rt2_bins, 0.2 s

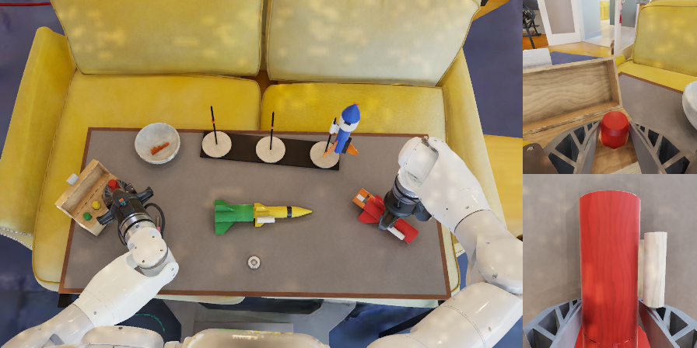R 427 -332 228, -13 5 -99, -80 59 13, 42. L 458 393 278, 75 56 -35, 60 -80 0, 23. Camera -14 3 1459, 41 0 -91, 5 -100 2

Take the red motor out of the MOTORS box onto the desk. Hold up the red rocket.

0 127 129 135 129 128 128 255 128 128 136 128 128 128 255
